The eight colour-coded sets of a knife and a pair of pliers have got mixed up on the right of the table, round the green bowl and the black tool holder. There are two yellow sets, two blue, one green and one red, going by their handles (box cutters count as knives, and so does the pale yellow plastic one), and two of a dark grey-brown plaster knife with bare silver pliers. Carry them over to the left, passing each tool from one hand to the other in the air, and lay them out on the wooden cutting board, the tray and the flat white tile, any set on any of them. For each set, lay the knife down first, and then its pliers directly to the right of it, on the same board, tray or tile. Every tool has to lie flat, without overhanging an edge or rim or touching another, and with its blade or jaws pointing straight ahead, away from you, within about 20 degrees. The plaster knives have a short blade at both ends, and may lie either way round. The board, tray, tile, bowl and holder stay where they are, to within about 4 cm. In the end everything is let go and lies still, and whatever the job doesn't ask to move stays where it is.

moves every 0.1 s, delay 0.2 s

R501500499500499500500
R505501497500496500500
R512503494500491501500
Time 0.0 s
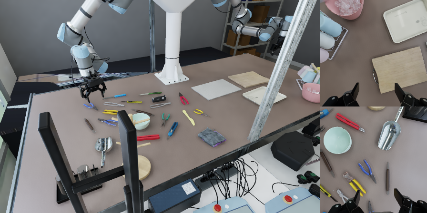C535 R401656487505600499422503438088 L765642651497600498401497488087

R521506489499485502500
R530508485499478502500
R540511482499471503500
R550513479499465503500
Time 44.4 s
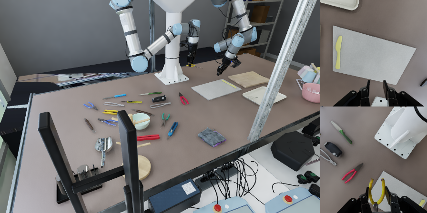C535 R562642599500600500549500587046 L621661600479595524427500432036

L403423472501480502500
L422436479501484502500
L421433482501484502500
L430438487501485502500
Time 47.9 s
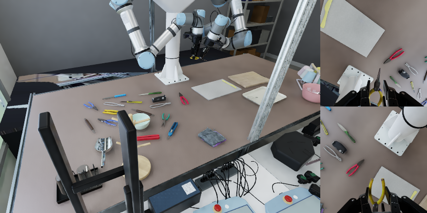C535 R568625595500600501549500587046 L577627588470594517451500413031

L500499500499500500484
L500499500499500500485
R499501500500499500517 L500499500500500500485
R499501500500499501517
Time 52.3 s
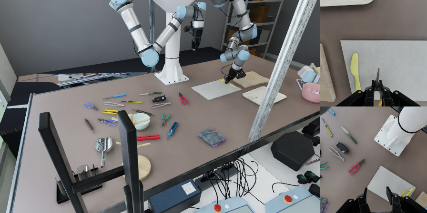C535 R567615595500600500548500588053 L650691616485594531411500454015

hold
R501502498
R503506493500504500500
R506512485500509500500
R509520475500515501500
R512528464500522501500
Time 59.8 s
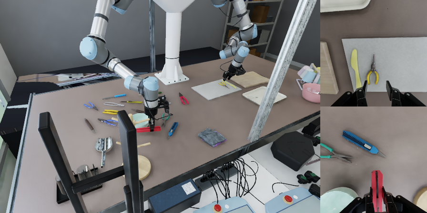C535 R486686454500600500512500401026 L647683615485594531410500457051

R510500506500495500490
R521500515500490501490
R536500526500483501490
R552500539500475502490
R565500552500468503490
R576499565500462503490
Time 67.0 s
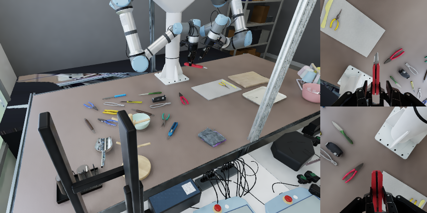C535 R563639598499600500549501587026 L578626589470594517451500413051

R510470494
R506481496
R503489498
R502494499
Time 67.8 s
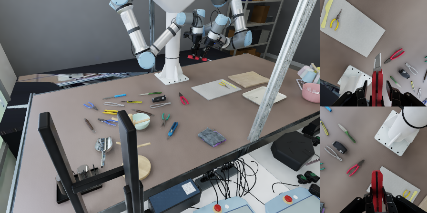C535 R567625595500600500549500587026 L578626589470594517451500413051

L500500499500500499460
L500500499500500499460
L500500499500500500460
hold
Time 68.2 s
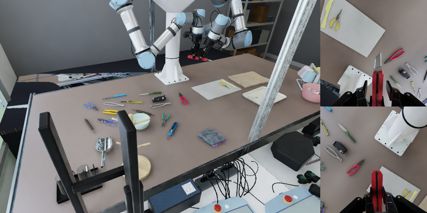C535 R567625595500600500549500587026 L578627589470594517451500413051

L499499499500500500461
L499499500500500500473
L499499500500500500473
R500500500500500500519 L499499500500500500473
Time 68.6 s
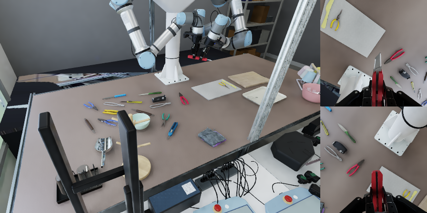C535 R567625595500600500549500587026 L578627589470594517451500413027

R500500500500500500519
R500500500500500500519
R500500500500500500519
R500496500500500500512
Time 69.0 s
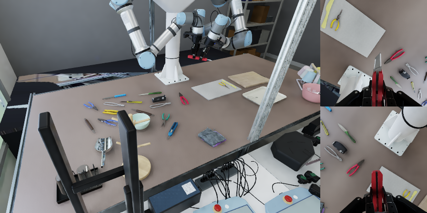C535 R567625595500600500549500587030 L578627589470594517451500413027

R500492500
R500483500
R500474501
R500468501500500500528
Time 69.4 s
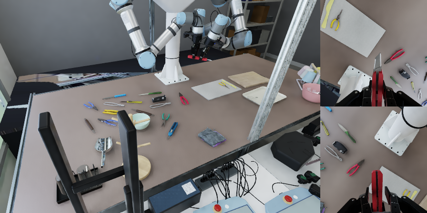C535 R568624595500600500549501587045 L578627589470594517451500413027

R500466501500500500528
R500473501500500500528
R499482501500499500527
R499489501501499500512
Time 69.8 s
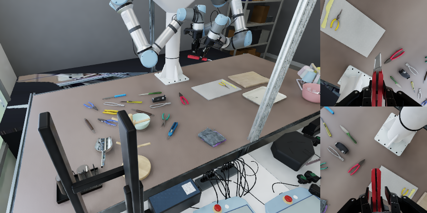C535 R568617595499600499549501587054 L578626589470594517451500413027

R499495500
R500497500
hold
hold
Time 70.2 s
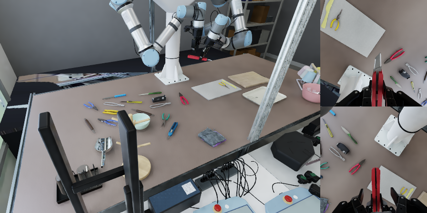C535 R567614595499600500549501587073 L578626589470594517451500413027

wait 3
L504506500500501500490
L514521500500505500490
L530544502499510499490
L549571506499516499490
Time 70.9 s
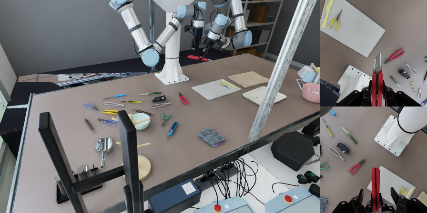C535 R568614595499600500548500588073 L578627589470594517451500413027

L569595513499522498490
L559580512499519499490
L572592520500523499490
L583600530500525499490
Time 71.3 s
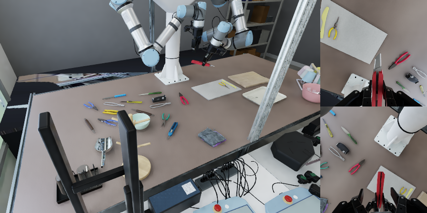C535 R568614595499600500548500588073 L588641590473594519441500419027

L569581526500520500490
L580589535501523500490
L585589543501524500490
L568571536501519500490
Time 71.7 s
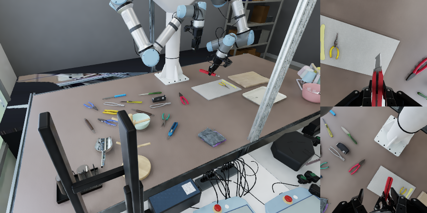C535 R568614595499600500548500588073 L605662595478595524427500432027

L570569540501519500490
L564561539502517501490
L554549534502514501490
L539535525501510501490
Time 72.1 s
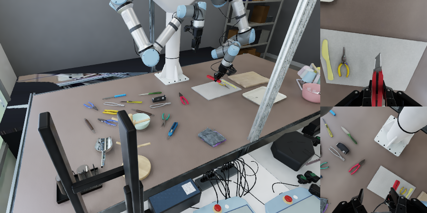C535 R568614595499600500548500588073 L623680604482594528416500446027

L525522516501506500490
L514512509500503500490
L507506505
L504503503
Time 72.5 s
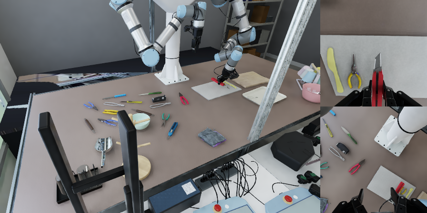C535 R568614595499600500548500588073 L633690610484594530411500454027

L502502502
L501502501
hold
hold
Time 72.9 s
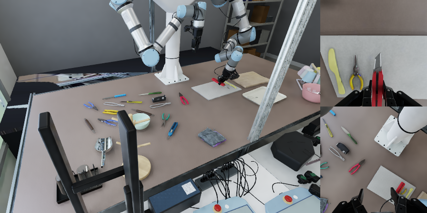C535 R568614595499600500548500588073 L634691611484594530411500454027

hold
R500501500
R501503499500498500500
R502507498500495500500
R503512496500491500500
R504518493500486500500
R505523491500482500500
R506528489500478500500
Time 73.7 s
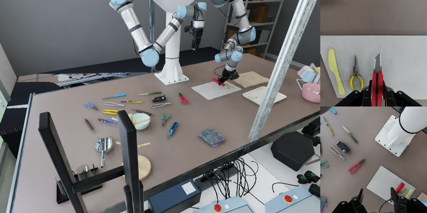C535 R568615595500600500545500589073 L635691611485594530411500455027

R507533486500474500500
R507537483500471500500
R506541481500467500500
R505545480501465500500
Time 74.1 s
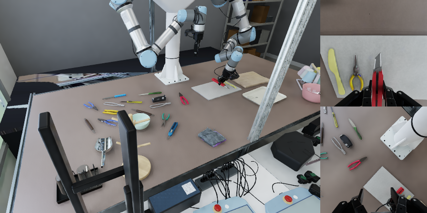C535 R569621593500600500529500596073 L635691611485594530411500455027

R504549478501462500500
R502552477501460500500
R501555475501458500500
R498558473500456500500
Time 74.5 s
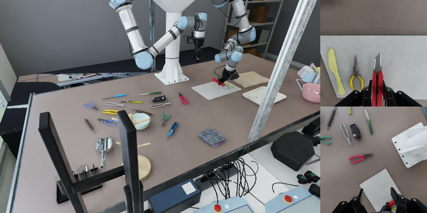C535 R571631588499600501501499600073 L635691611485594530411500455027

R496559472500455500500
R493561471500454500500
R490562470500454500500
R487562469501453500500
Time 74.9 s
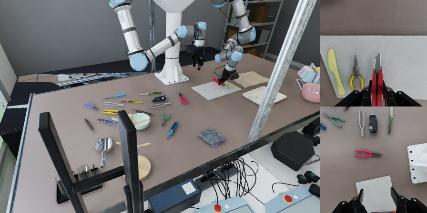C535 R571645582499600501465499594073 L635691611485594530411500455027

R484562468501453500500
R482561468501454500500
R479560468500454499500
R477558469500456499500
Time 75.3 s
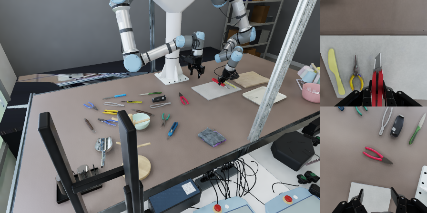C535 R568660575499600501432499573073 L635691611485594530411500455027

R475556470500457499500
R474553471500459500500
R473550472500461500500
R473547473500463500500
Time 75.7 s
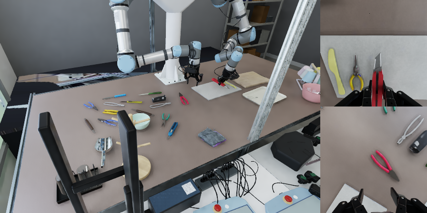C535 R563674568499600501410499544073 L635691611485594530411500455027

R473543475500465500500
R474539477500468499500
R475535479500472499500
R477530482500475499500
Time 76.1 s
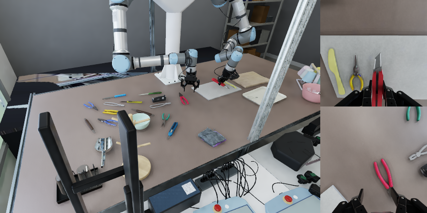C535 R557685562499600500401499513073 L635691611485594530411500455027

R480525485500480500500
R484519488500484500500
R488514491500488500500
R492509494500493500500
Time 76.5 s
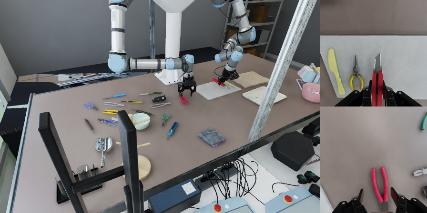C535 R551692558500600500400500492073 L635691611485594530411500455027

R495505496500496500500
R497503497
R499501498
R499501498
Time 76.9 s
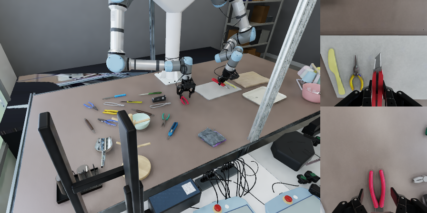C535 R549695556500600500401500484073 L635691611485594530411500455027

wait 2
R499504499 L500506500
R499509498 L500512500
R499512498 L500517500
R499513499 L500518500501499500490
R500513499 L500517500
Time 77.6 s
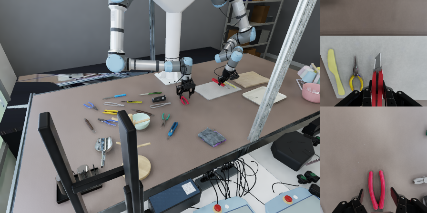C535 R549696556500600500401500484073 L635692611484594530411500455027

R500512501 L499515500
R500511501 L499512500
R500509501 L499510500
R500506501500499500460 L499507500500500500514
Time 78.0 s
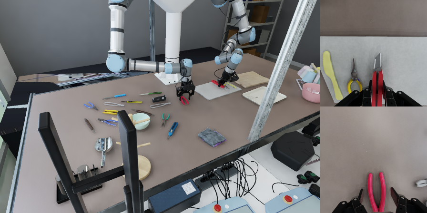C535 R549699555500600500401500484073 L635696611484594530411500454027

R501504501500499500460 L499504500500500500510
R501502501500499500460 L499503500500500500510
L500502500500500500510
R501500501500499500460 L500501500500500500509
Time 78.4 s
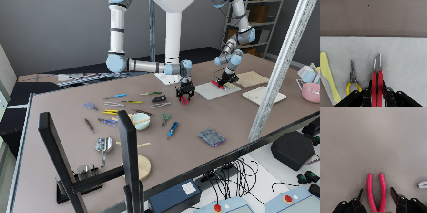C535 R549701555500600500401500484065 L635698611484594531411500454027

R501500501500500500460
R500494501500500500463 L500498500
R500492501500500500463 L500495500
R500481501500500500463 L500484500
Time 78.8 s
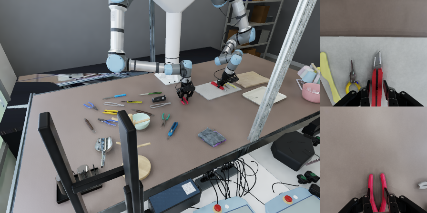C535 R549701555500600500401500483038 L635698611484594530411500454037

R500471501 L500474500
R501458505 L495460498500500500524
R501448511 L490449496500500500524
R501457510 L490457496500500500524
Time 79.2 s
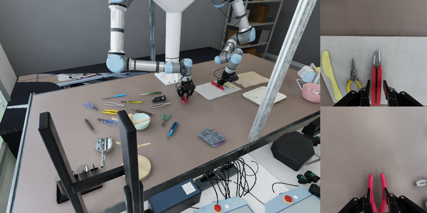C535 R549697556500600500401500483038 L634695611484594531411500454037

R501468508 L492468497500500500524
R501480505 L495481498500500500512
R501489502 L497490499
R501494501 L499495499
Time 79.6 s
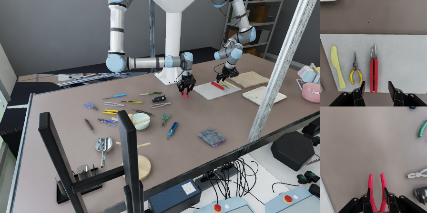C535 R549687558499600500401499483038 L632685611484594531411500454061

R501496500 L499497499
R501497500
R501498500
R501498500
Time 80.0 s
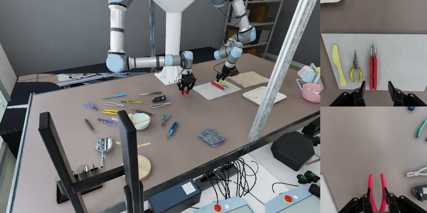C535 R549686558499600500401499483038 L632683610485594531411500454060

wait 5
R501499502500502500490
R502498503500505500490
R503497506500508500490
R504496509500512500490
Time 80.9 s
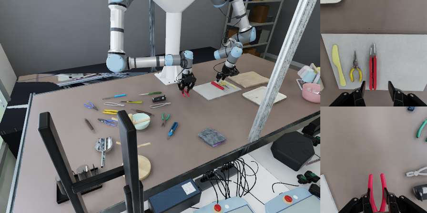C535 R549685558500600500401500484038 L632683610484594531411500454060

R505495512500515500490
R506493515500519500490
R507492518500522500490
R508490520500525501490
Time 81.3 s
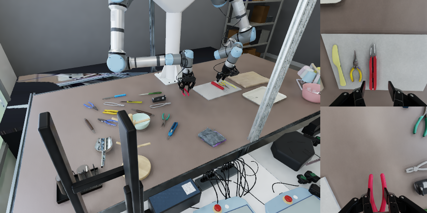C535 R550684560500600500400500493038 L632683610484594531411500454060

R508489522500528501490
R508487524500531501490
R509486525500533501490
R509485526500535500490
